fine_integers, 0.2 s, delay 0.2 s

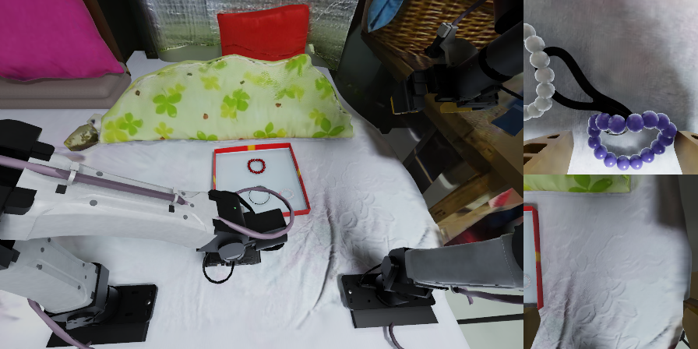R 278 -353 309, 47 0 -88, 1 -100 1, 94. L 97 42 21, 19 4 -98, 5 -100 -3, 65. Camera -75 -1 556, 61 -6 -79, -5 -100 3
27808,-35323,30932,30444,232,7642,9383,9663,4226,2104,-30910,-796,-2993,6522

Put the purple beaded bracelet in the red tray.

27822,-35314,30961,30442,225,7664,9400,9607,4350,794,-30788,-765,-2903,6612
